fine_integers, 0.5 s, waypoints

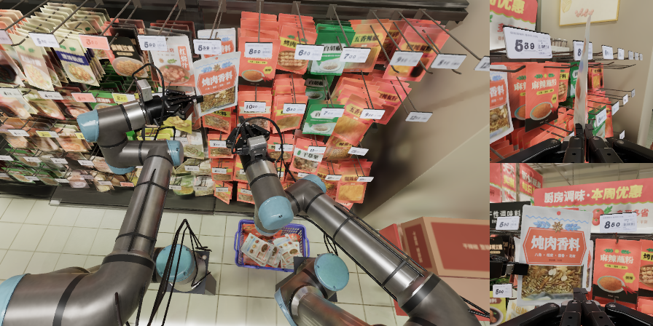R 344 64 1414, 95 31 -5, 31 -95 1, 0. L 424 201 1418, 57 -80 -17, -81 -59 5, 4. Camera -129 43 1941, 53 1 -85, 5 -100 2
34408,6441,141383,-21122,-3509,-20029,0,42424,20141,141800,18187,-8771,14959,363

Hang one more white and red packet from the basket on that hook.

34296,6279,141382,-21028,-3436,-20024,0,42166,22764,139694,17776,-10351,15626,10
